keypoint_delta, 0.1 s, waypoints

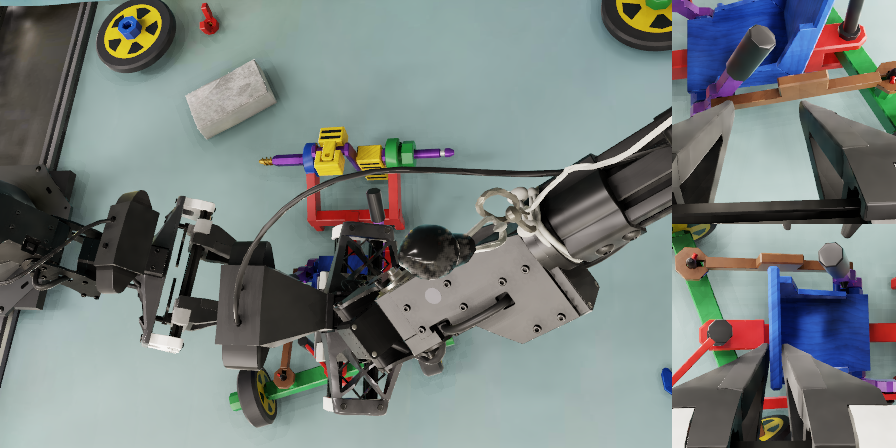R -165 588 148, -50 84 19, 10 -17 98, 6. L -261 623 193, 83 55 -13, -16 1 -99, 35. Camera 707, -25 89 37, 96 27 0

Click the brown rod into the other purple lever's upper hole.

R499501502501499505500501494 L516486501508490505504492497
